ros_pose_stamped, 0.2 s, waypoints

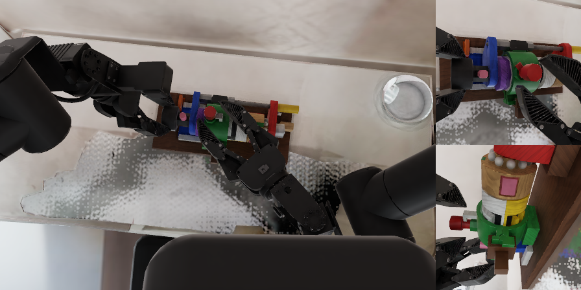R 335 66 126, 71 68 -21, -70 71 -6, 44. L 346 155 68, -2 -47 -88, -100 4 0, 44. Camera 135 36 855, 21 2 -98, 9 -100 0
right_pose: {position: {x: 0.3346, y: 0.0659, z: 0.1263}, orientation: {x: -0.313, y: 0.711, z: 0.216, w: 0.591}}
right_gripper: {position: 0.0439}
left_pose: {position: {x: 0.3459, y: 0.1547, z: 0.0675}, orientation: {x: 0.672, y: -0.700, z: 0.166, w: 0.173}}
left_gripper: {position: 0.0437}

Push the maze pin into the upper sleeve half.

right_pose: {position: {x: 0.3385, y: 0.0639, z: 0.1321}, orientation: {x: -0.387, y: 0.702, z: 0.221, w: 0.556}}
right_gripper: {position: 0.0443}
left_pose: {position: {x: 0.3459, y: 0.1547, z: 0.0676}, orientation: {x: 0.672, y: -0.700, z: 0.166, w: 0.173}}
left_gripper: {position: 0.0000}
